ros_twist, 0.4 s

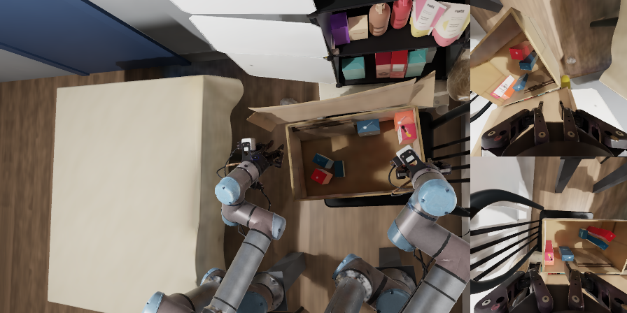R 444 -382 420, 31 0 -95, 3 100 1, 56. L 577 63 380, 49 -38 -79, 53 84 -7, 38. Camera 420 -268 1659, 10 36 -93, -12 -92 -37

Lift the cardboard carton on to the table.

right_twist: {linear: {x: 0.063, y: -0.049, z: -0.194}, angular: {x: -0.01, y: 0.20, z: -0.02}}
right_gripper: {position: 0.048}
left_twist: {linear: {x: -0.009, y: -0.023, z: -0.158}, angular: {x: 0.21, y: 0.37, z: 0.69}}
left_gripper: {position: 0.048}
